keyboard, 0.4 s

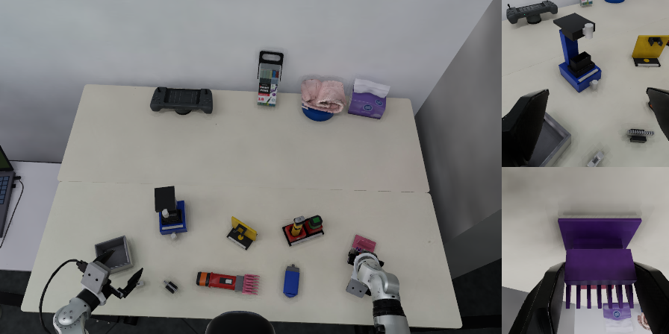R 332 1062 282, 20 86 47, -92 0 40, 51. L -290 920 225, 49 35 80, 85 0 -52, 82. Camera 1099, 1 88 47, 100 -1 0

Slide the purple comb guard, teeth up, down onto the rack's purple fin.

R> d1 f1 z14
